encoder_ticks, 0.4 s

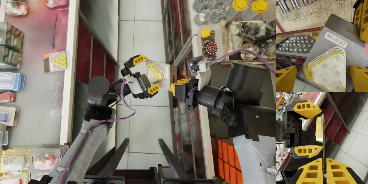R joints -6 95 77 -45 -49 -16, 389 -97 212, 38 72 -58, 50 -69 -52, 2. L joints -10 106 52 43 49 24, 436 -24 190, 50 -86 -12, -85 -46 -27, 82. Camera 306 -2 697, 13 4 -99, 1 -100 -4
1977,3129,2924,1539,1490,1867,2,1934,3255,2643,2540,2608,2316,82

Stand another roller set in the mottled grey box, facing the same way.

1950,3129,2958,1470,1497,1813,0,1990,3172,2577,2454,2654,2304,83
